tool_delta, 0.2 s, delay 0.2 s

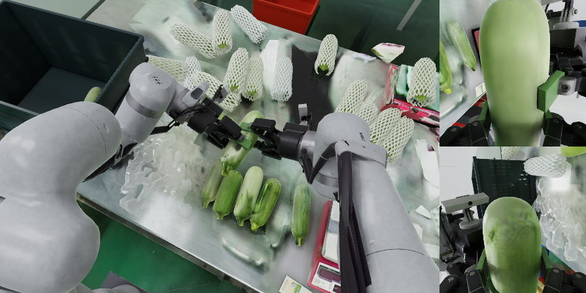R 75 679 406, -81 38 45, 33 93 -19, 68. L 63 683 364, 81 37 -45, 32 -93 -19, 65. Camera 1032, 0 88 48, 100 0 0

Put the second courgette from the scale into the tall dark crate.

R501499501500500500520 L496501501500501502459
